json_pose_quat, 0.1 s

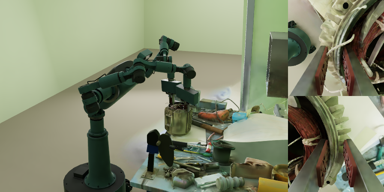R 732 -43 181, -1 18 -98, 86 -49 -10, 15. L 612 33 182, 9 -8 -99, 86 -49 12, 14. Base. Camera 1122 -1707 884, -35 87 -34, 93 38 0
{"right": {"position": [0.732, -0.043, 0.181], "rotation": [0.081, -0.863, -0.496, -0.043], "gripper": 0.015}, "left": {"position": [0.612, 0.033, 0.182], "rotation": [0.057, 0.864, 0.500, 0.020], "gripper": 0.014}, "base": [0.000, 0.000, 0.000]}

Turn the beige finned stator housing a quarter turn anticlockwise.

{"right": {"rotation": [0.080, -0.864, -0.496, -0.042], "gripper": 0.029}, "left": {"rotation": [0.057, 0.860, 0.507, 0.020], "gripper": 0.029}}
